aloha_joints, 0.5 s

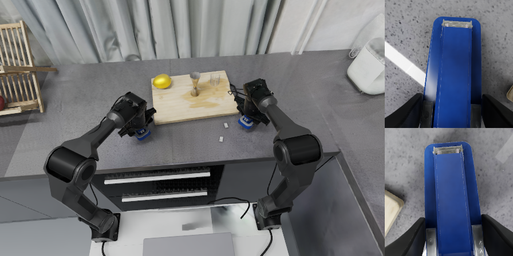R joints 8 94 -75 -12 66 65, 346 -282 53, 18 -17 -97, -79 -62 -4, 56. L joints -29 95 -75 13 66 -73, 329 174 49, 24 14 -96, 63 -78 4, 56. Camera -177 -13 781, 56 -3 -83, -7 -100 -1
[-0.506, 1.655, -1.307, 0.234, 1.158, -1.269, 0.56, 0.143, 1.638, -1.318, -0.208, 1.159, 1.128, 0.56]

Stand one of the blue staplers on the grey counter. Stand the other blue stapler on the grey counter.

[-0.531, 1.646, -1.188, 0.413, 1.156, -1.755, 0.15, 0.140, 1.622, -1.218, -0.386, 1.139, 1.619, 0.15]
